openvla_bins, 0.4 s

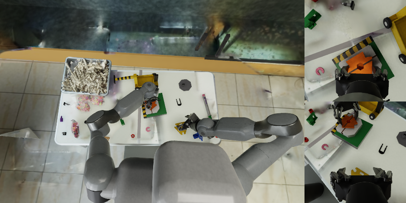R 197 136 1286, -31 1 95, 70 -67 23, 89. L -11 21 1391, -1 32 95, 34 -89 30, 76. Camera 1388, 1 -31 -95

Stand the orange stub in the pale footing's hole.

128 128 128 128 128 128 255 127 128 129 128 128 128 114
